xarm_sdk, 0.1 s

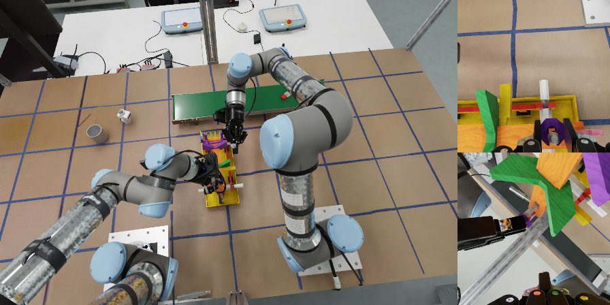R 337 -62 220, -95 11 -30, 14 -70 -70, 0. L 242 11 183, 2 -51 -86, -100 0 -2, 25. Camera -36 -11 1019, 42 -3 -91, -11 -99 -2
right.set_servo_cartesian([336.9, -61.5, 220.2, -112.9, 40.5, 68.2])
right.set_gripper_position(4)
left.set_servo_cartesian([241.6, 11.0, 183.3, -178.6, -30.9, -90.6])
left.set_gripper_position(245)

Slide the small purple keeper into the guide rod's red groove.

right.set_servo_cartesian([336.9, -61.5, 220.3, -112.8, 40.6, 68.3])
right.set_gripper_position(0)
left.set_servo_cartesian([241.6, 13.9, 183.3, -178.6, -30.9, -90.6])
left.set_gripper_position(2)
